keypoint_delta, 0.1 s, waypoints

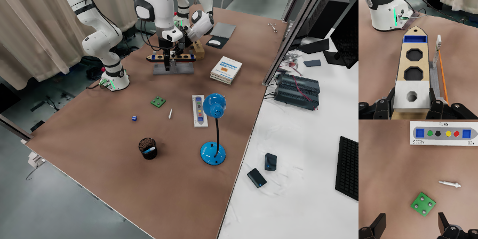R -71 568 795, 0 100 0, 5 0 -100, 78. L -51 702 1128, -73 68 -3, -4 -1 100, 49. Camera 849, -1 81 59, 100 1 0

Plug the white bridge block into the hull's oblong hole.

R501500499499500505499500496 L501508498503503460499502541
